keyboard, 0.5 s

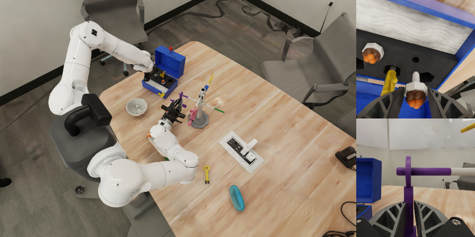R 9 1008 722, 47 -6 88, 88 -1 -47, 10. L -152 1029 962, 15 86 48, -96 0 29, 26. Camera 1146, 0 86 51, 100 0 0

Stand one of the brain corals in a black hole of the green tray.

R> d7 f1 s5 x7 L> x6
